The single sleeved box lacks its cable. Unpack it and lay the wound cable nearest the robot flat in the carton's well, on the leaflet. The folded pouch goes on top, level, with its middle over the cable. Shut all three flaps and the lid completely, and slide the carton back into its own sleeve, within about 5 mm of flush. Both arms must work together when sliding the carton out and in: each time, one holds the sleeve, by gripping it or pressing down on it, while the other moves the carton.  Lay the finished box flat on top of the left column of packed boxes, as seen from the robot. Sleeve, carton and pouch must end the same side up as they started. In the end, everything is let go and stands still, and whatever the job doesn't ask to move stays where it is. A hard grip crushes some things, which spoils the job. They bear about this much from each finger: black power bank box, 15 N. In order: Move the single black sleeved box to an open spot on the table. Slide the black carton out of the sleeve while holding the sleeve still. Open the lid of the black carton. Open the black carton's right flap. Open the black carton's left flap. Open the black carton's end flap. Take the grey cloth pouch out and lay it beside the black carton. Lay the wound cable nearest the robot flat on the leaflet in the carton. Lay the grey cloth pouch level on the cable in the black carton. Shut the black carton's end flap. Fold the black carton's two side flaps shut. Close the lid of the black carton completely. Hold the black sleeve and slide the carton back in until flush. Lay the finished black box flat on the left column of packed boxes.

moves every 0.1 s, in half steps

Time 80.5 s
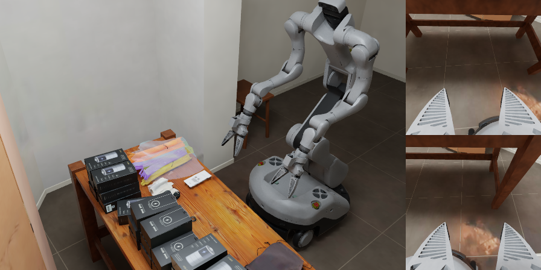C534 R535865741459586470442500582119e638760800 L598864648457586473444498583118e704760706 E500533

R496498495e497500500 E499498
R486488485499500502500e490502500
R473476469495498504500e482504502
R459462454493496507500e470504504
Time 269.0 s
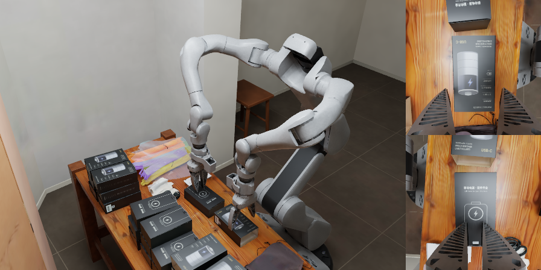C534 R491819606501600500424500435037e483672660 L536820550500600500581500559113e572665518 E500549

R496500507500500500529
R498500503500498500516
R498502503500498500529
R497504505500500500527
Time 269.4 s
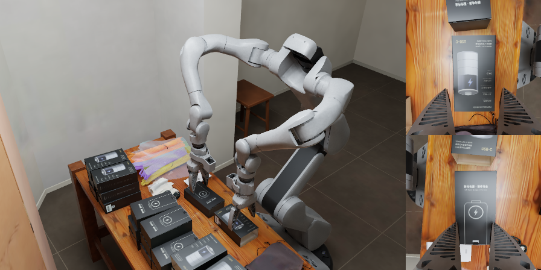C534 R491819606501600500424500435077e483672660 L536820550500600500581500559113e571665518 E500549

R497504505500500500514
R497504505500500500529
R497506505500498500527
R497506505499498502514
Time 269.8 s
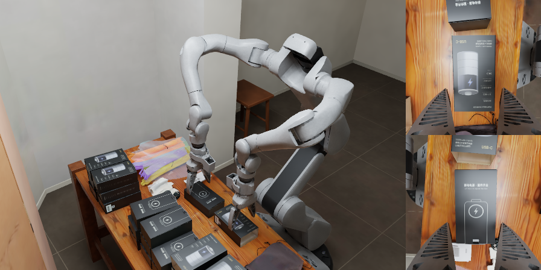C534 R490819607500600500424500435110e482672661 L536820550500600500581500559113e571665518 E500549

R498504503
R499504504
R498504503
R498502503
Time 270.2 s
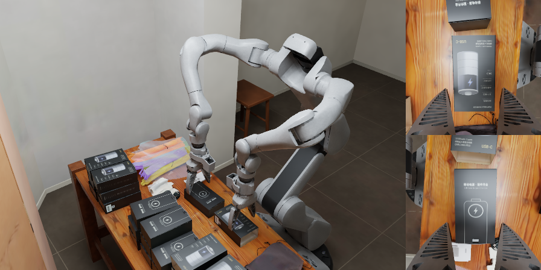C534 R490820607500600499424499435111e482672661 L536820550500600500581500559113e571665518 E500549

hold
hold
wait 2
R502506501 L500504500
R500512500 L500510500
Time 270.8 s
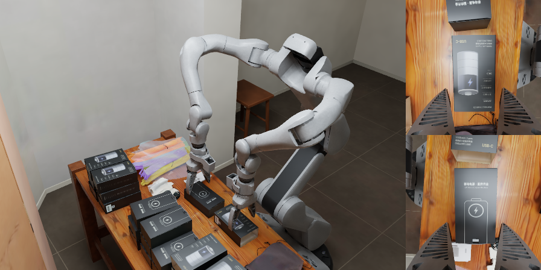C534 R490820607500600499424499435111e482672661 L537820550500600500581500559113e571666518 E500549

R500514500 L500512500
R498512499 L499510502
R498510499 L497510501
R499508497 L497510501
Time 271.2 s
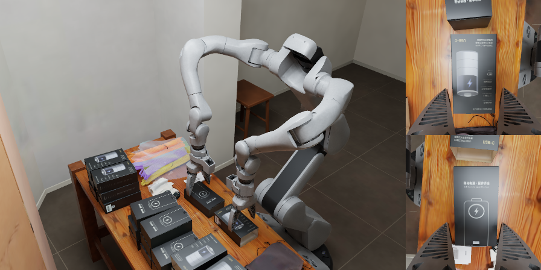C534 R490823607500600499424500435111e482674661 L537822550500600500581500559113e571667518 E500549

R499508497 L499510502
R499508497 L500510500
R499506497 L500508500
R498506496 L498508499
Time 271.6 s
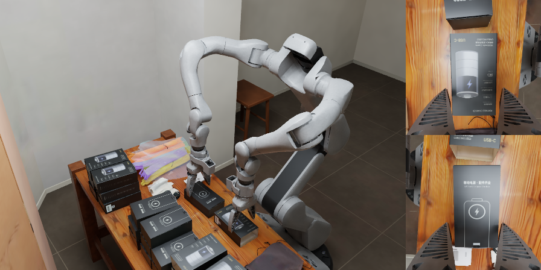C534 R490824607500600499424500435111e482675660 L537823551500600500581500559113e570668519 E500549

R498506496 L498508499
R499506497 L500508500
R499504497 L502506501
R498504496 L500506500
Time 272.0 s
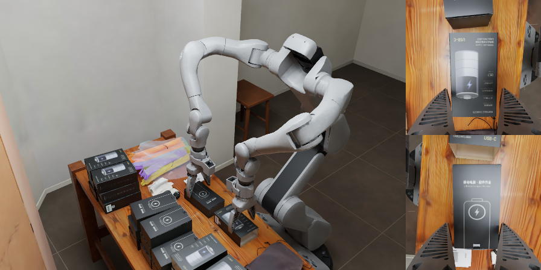C534 R490825607500600499424500435111e482676660 L537824551500600500581500559113e570669519 E500549

R498504496 L498506499
R499504497 L498506499
R499504497 L500506500
R498506496 L500508500
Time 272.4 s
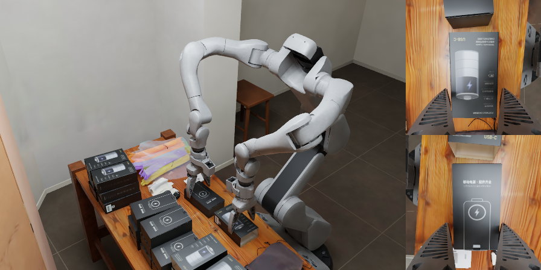C534 R490826608500600499424500435111e482677660 L536825550500600500581500559113e570670519 E500549

R498506496 L500508500
R499504497 L500506500
R499502497 L500504500500500500496
R498500496
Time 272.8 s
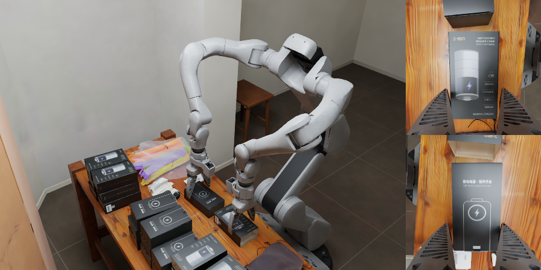C534 R490827608500600499424500435111e482677660 L537826551500600500581500559111e570670519 E500549

R498500496
R498500496
hold
hold
L498502499500500500495
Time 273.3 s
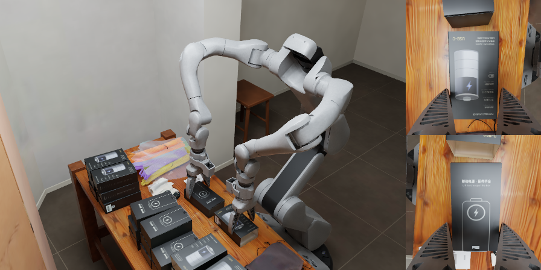C534 R489827607500600499424500435111e482677660 L536826550500600500581500559109e570670519 E500549

L498500499500500500495
L500500500500500500495
hold
hold
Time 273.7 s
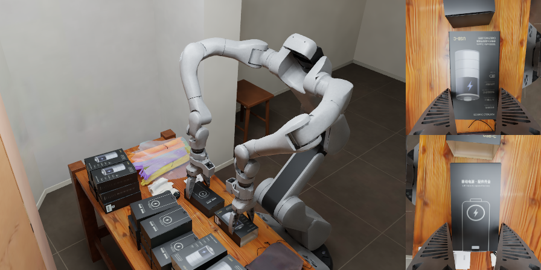C534 R489827607500600499424499435111e482677659 L536826550500600500581500559103e569670519 E500549

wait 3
L502500501500500500495
L502500501500500500495
L502500501500500500495
L502500501501500498508
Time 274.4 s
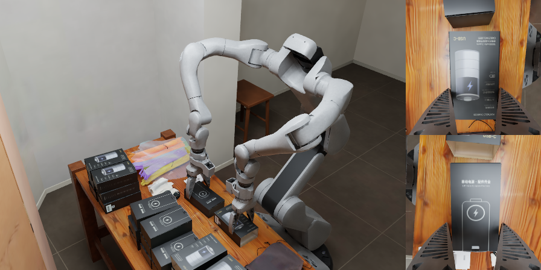C534 R489827607500600499424499435111e482677659 L536826550500600500581500559102e569670519 E500549

hold
hold
hold
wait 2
L491490499493502496500
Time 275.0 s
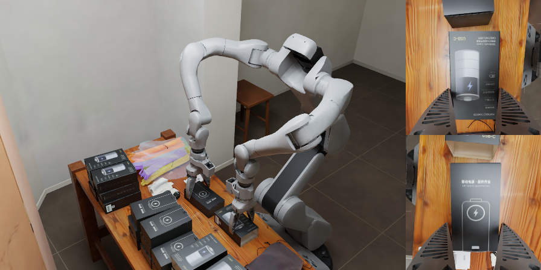C534 R489827607500600499424499435111e482677659 L537826551501600500581499559102e568670520 E500549

L486482500487502491500
L480476501485502490500
L478476500484502492500
L480476501485502490500
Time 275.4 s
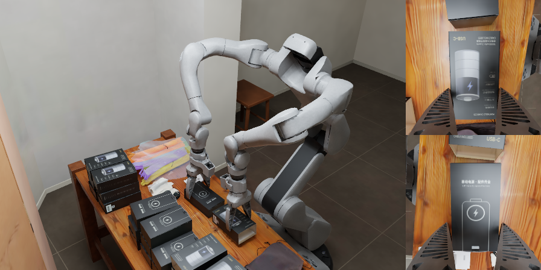C534 R490827607500600499424499435111e482677659 L533821551508599490581500558102e561669529 E500549

L480478501485504490500
L488486504490502493500
L493494507e481484538
L498498506e487482530
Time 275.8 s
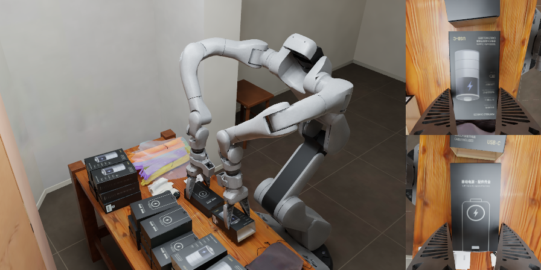C534 R490827607500600499424499435111e482677659 L532820551512598484582499558102e556668537 E500549

L485494504
L488496504
L493498503
L494498505e490492522
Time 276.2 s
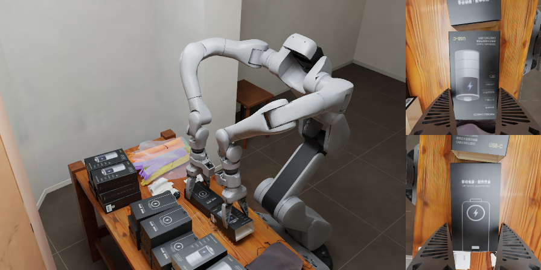C534 R490827607500600499424499435111e482677659 L531819552512598484582499557102e555666539 E500549

L494498505498500499500e489490527
L487496505
L494496505
L498496503
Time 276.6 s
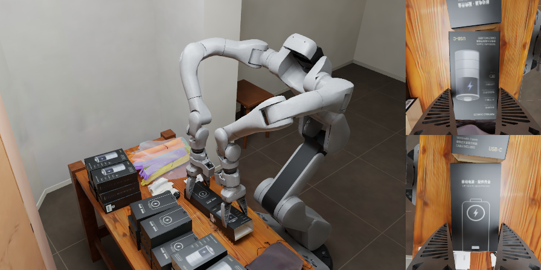C534 R490827607500600499424499435111e482677659 L530819553512598483582500557102e553665542 E500549

hold
hold
hold
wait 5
L497500505
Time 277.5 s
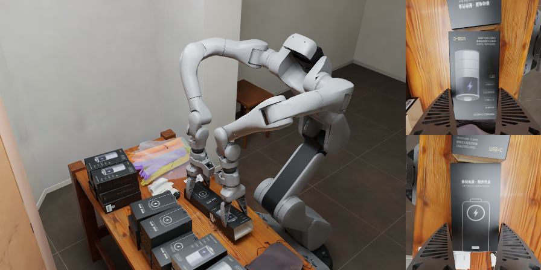C534 R490827607500600499424499435111e482677659 L530819553512598483582500557102e553665543 E500549

L494500508
L495502511
L497502512
L500502510e492496519
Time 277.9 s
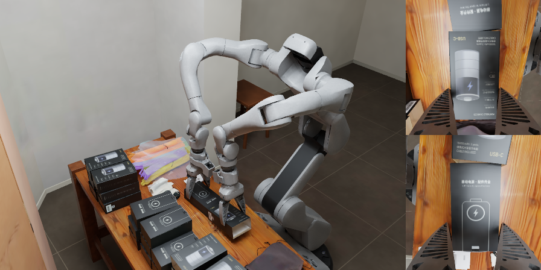C534 R490827607500600499424499435111e482677659 L529819555512598483582500557102e553665544 E500549

L505502506e494494515
L501502503
L503502502
L505502503
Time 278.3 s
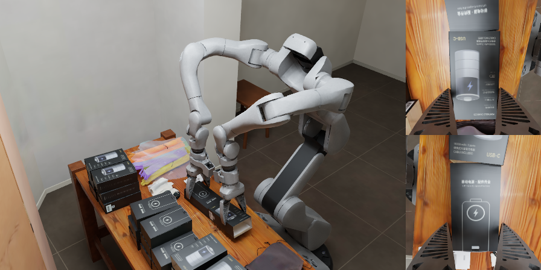C534 R490827607500600499424499435111e482677659 L529819556512598483582500558102e552664546 E500549

L505502503
L505502506500498500500
L509502508500496500500
L508502510500494500500
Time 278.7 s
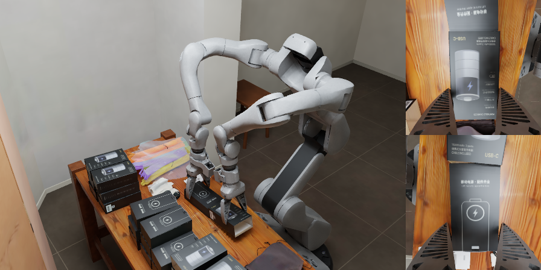C534 R490827607500600499424499435111e482677659 L530818557513598484580500559102e552664546 E500549

L508504510e496498509
L509504508500496500500e497498512
L503502507499496502500
hold
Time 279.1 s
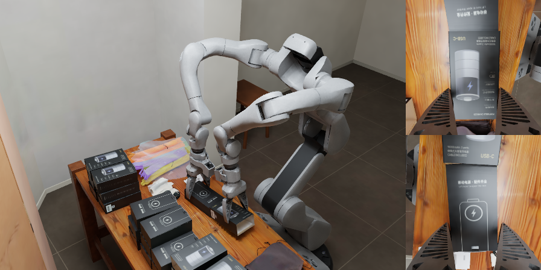C534 R490827607500600499424499435111e482677659 L532819559514598484578499562102e552664547 E500549

L502502504500496500500
L504502505
L502502504499498502500
L502502504
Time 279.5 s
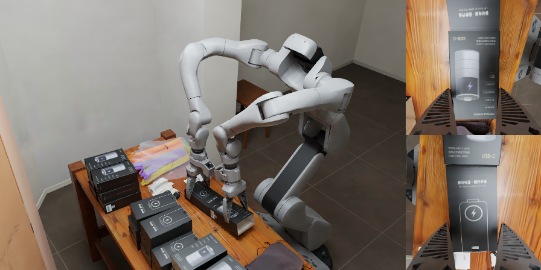C534 R490827607500600499424499435111e482677659 L532818559513598484577500564102e552664547 E500549

L504504505500498500500
L505504506
L504504508500496500500
L504502505
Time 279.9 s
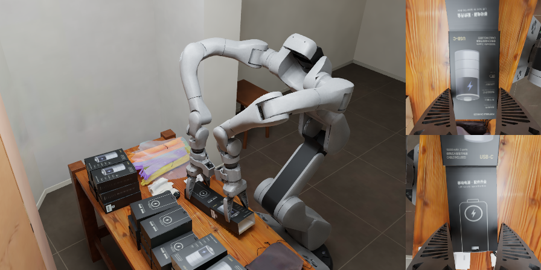C534 R490827607500600499424499435111e482677659 L533819561514598484575500566102e552664548 E500549

L502502504500496500500
L504502505
L502504504500496500500
L502504504
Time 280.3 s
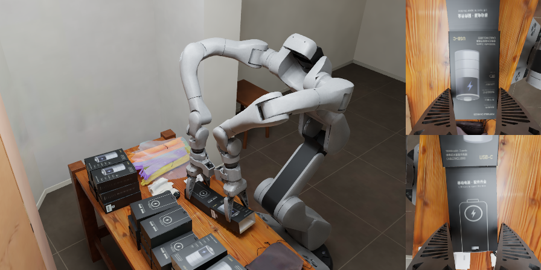C534 R490827607500600499424499435111e482677659 L533819561514598485574500568102e552664548 E500549

L502504504500496500500
L504502505
L504502505500496500500
L502504504
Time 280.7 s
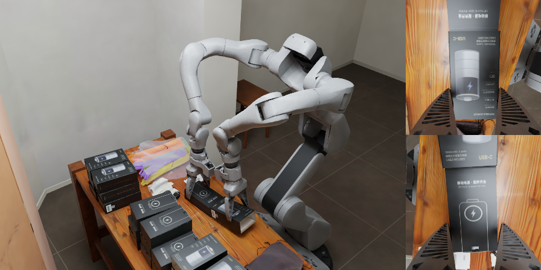C534 R490827607500600499424499435111e482677659 L534819562515598485572499570102e551665548 E500549

L502504501
Le497496508
Le497496508
hold
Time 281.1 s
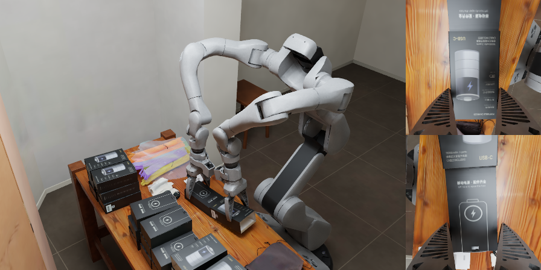C534 R490827607500600499424499435111e482677659 L534819562515598485572500570102e551664549 E500549

hold
hold
hold
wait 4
R502500501500494500495
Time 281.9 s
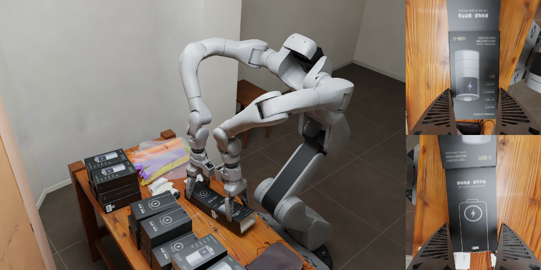C534 R490827607500600499425499434110e482677659 L534819562515598485572500570102e551664549 E500549

R505500503500488500495
R504500508501490498500
R501498503500496500489
R497498501502498501495
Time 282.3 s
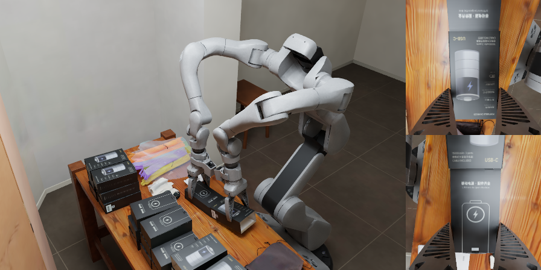C534 R491827607501600499428500430101e482677659 L534819562515598485572500570102e551664549 E500549

R496498502502500501489
R496498502500500500495
R496498502500500500489
R499500502500500500495
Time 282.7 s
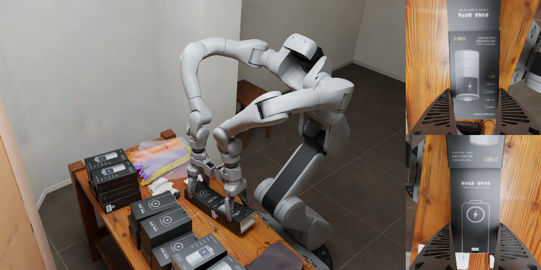C534 R490827607501600499428500430100e482676659 L534819562515598485572500570102e551664549 E500549

R499500502500500500495
R499500502500500500495
R499500502500500500505
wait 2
R501500498 L500496500
R501498498497500498500 L500490500498500499500
R501496498496500495500 L500488500
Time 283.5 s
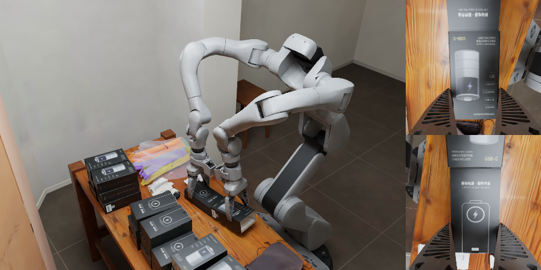C534 R490826607502600499429500430101e482676660 L534818562515598485572499570102e551664549 E500549

R501496498495500494500 L498486499497500498500
R498498499495500497500 L496488499
R498498499497500498500 L496490499
R501498498497500498500 L497492501498500499500
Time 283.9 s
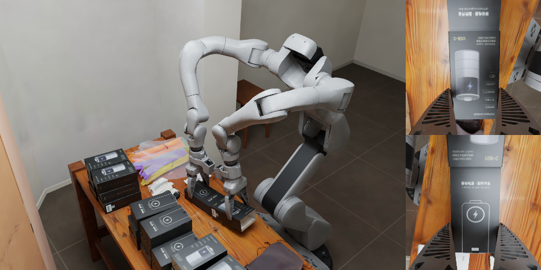C534 R490826607504600496429500430101e482676663 L534816562516597484572500570102e551663551 E500549

R501496498495500497500 L499492502e495494518
L499492502497500498500
R499496497498500496500 L497494501
L498498499
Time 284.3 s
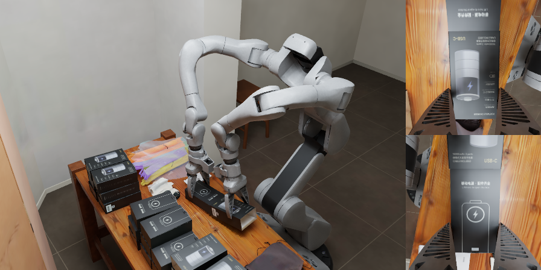C534 R491826607506600494429501430101e482675665 L534815563517597482572500570102e550662553 E500549

L498502496
L497504493502498501500
L497506493
L499506494502500501500
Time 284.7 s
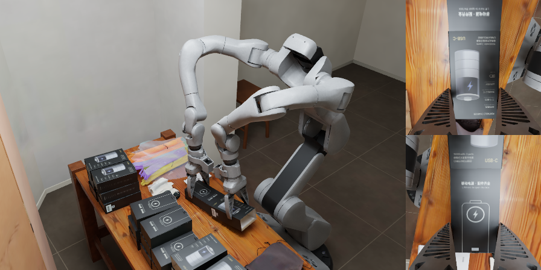C534 R491825607506600494429500430101e482675665 L534816562517597483571500570102e551662552 E500549

L499506494503500502500
L501508496504500505500
L499510497504500505500
L499510497504500505500
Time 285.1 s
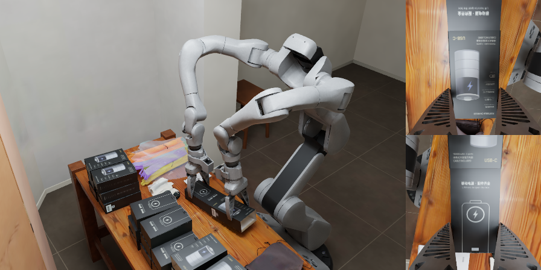C534 R491825607507600494429500430101e482675665 L534817562515598486571499570102e552662549 E500549

L499510497505500506500
L499510497505500506500
L498508496505500506500
L498508496505500506500
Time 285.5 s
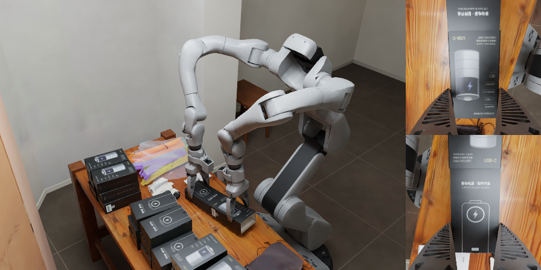C534 R491825607507600494429501430101e482675665 L535819562511599490572499570102e553662544 E500549

L498508496505500506500
L497508498504500508500
L497508498504500508500
R502500497 L498506496504500505500
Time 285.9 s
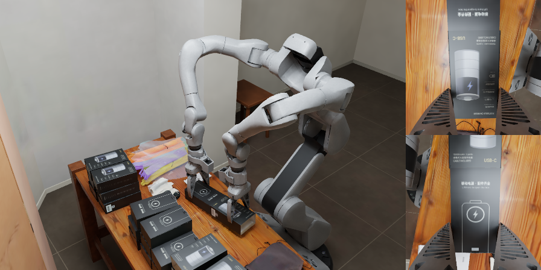C534 R491825607507600494429501430101e482675665 L534821562507600494572500570102e555662540 E500549

R504500493 L498504496
R508500491 L497502498503500502500
R510500490 L498504499
R512504493 L500506500502500504500
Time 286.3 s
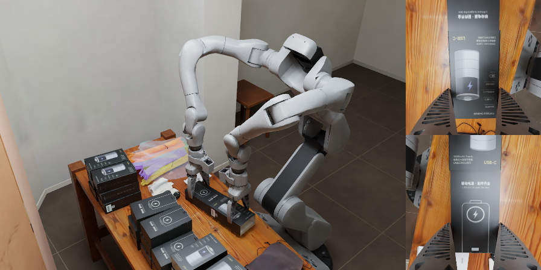C534 R491825606506600494429500430101e482675664 L534821562505600495572500570102e557662538 E500549

R511504495502502501500 L498508499
R509502497 L498508499503500502500
R507502497503500502500 L500510500
R508504498 L502510501
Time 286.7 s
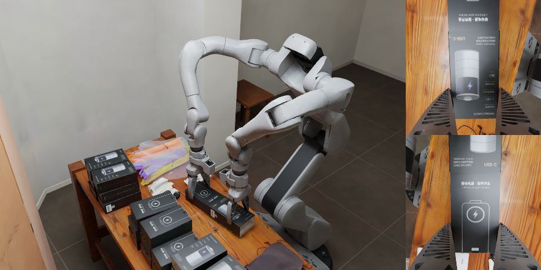C534 R491826605505600495429500430101e482676662 L534823562504600497572500570102e557663536 E500549

R508504498 L502508501502500501500
R508502498502500501500 L500508500
R507502497 L501508498501500503500
R509502497502500501500 L500508500
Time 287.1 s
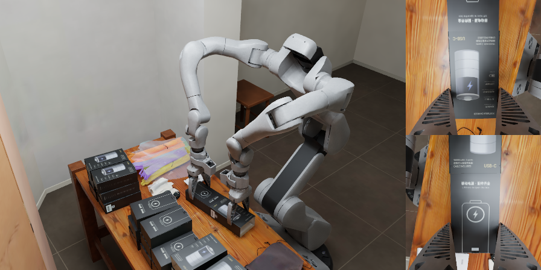C534 R492826605503600496429500430101e482676661 L534824562503600497572500570101e558663535 E500549

R509502497 L500508500503500502500
R508502498502500501500 L498508499
R508502498 L503506499
R508502498503500502500 L502506501
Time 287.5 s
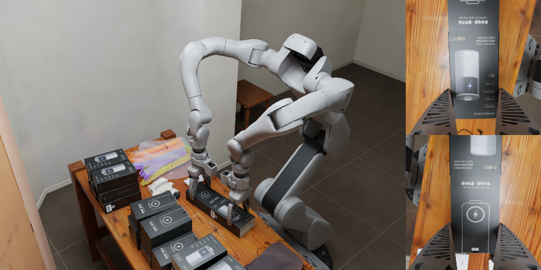C534 R492826605502600497429500430101e482676659 L534825562502600499572500570101e558664534 E500549

R508502498 L500508500502500501500
R506504499 L498508499
R504502498502500501500 L500508500501500503500
L500506500
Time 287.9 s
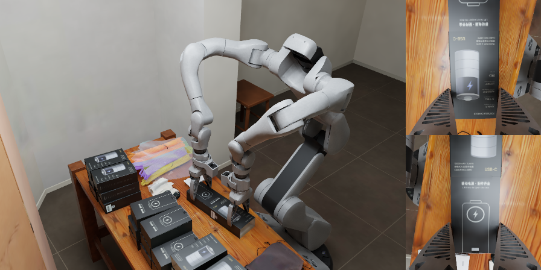C534 R493826604502600498429500430101e482677658 L534826562501600499572500570101e558665534 E500549

L498504499
L498504499
L498504499
L498504499
